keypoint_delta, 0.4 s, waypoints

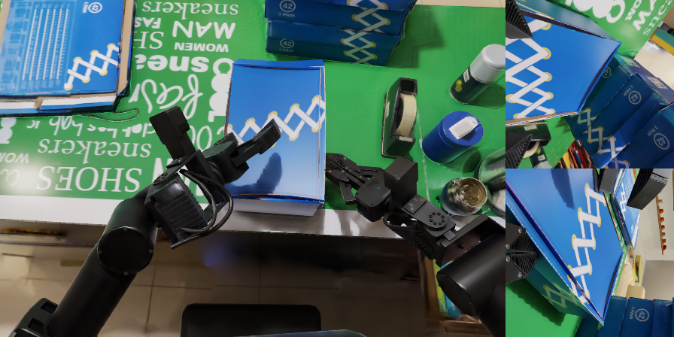R 154 700 268, -58 44 68, 76 -1 65, 0. L 11 639 314, 49 47 73, 74 -67 -7, 103. Camera 797, 0 94 34, 100 0 0

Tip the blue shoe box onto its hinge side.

R482473502497500497497500497 L486501500501503499500502498
